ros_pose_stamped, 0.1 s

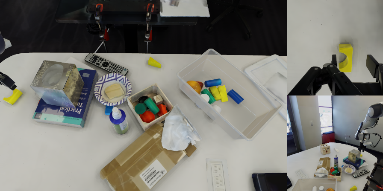R 455 -450 80, -2 0 -100, 44 90 -1, 54. Camera 810 64 687, -45 0 -89, 1 100 0
pose: {position: {x: 0.4553, y: -0.4499, z: 0.0799}, orientation: {x: -0.227, y: -0.974, z: 0.001, w: 0.011}}
gripper: {position: 0.0545}

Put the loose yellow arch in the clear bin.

pose: {position: {x: 0.4725, y: -0.4563, z: 0.0635}, orientation: {x: -0.219, y: -0.976, z: -0.002, w: 0.000}}
gripper: {position: 0.0538}
